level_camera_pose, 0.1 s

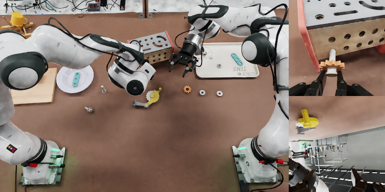R 149 885 565, -46 16 -87, 88 -9 -47, 72. L -31 961 621, 6 73 68, 100 -6 -3, 24. Camera 1049, -2 90 44, 100 2 0
R537721391454516413588491453072 L492740405506573568600494497024

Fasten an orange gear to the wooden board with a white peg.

L492741406505576565600495498000
